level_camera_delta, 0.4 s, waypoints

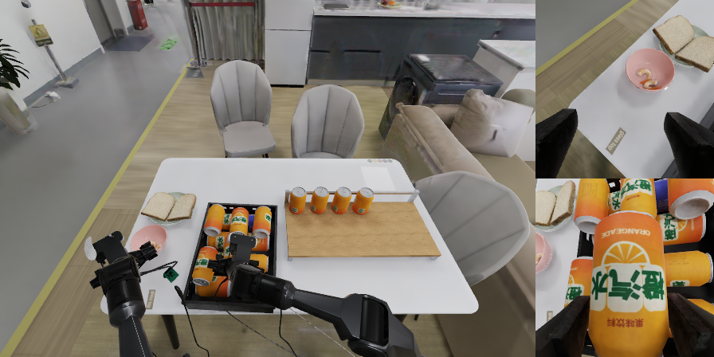R -98 715 353, -26 76 59, 94 33 0, 65. L -385 666 328, -43 75 51, 77 1 64, 83. Camera 895, 1 71 70, 100 -1 0

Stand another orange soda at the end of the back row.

R616471597484539518459
